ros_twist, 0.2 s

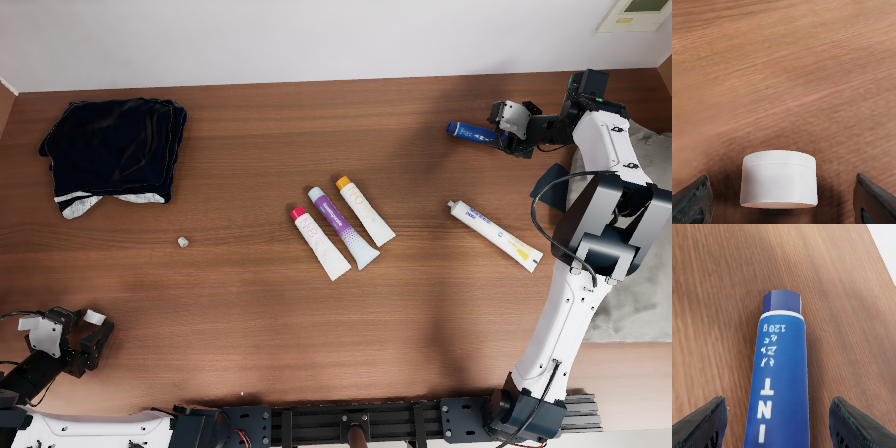R 563 -324 55, 45 60 -66, 89 -28 36, 49. L 193 495 18, 75 -32 -58, -37 -93 2, 69. Camera 72 27 796, 36 -1 -93, -4 -100 -1

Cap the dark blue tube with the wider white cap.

right_twist: {linear: {x: 0.003, y: 0.004, z: 0.007}, angular: {x: -0.01, y: -0.04, z: 0.03}}
right_gripper: {position: 0.049}
left_twist: {linear: {x: 0.000, y: 0.000, z: 0.000}, angular: {x: 0.00, y: 0.00, z: 0.00}}
left_gripper: {position: 0.065}
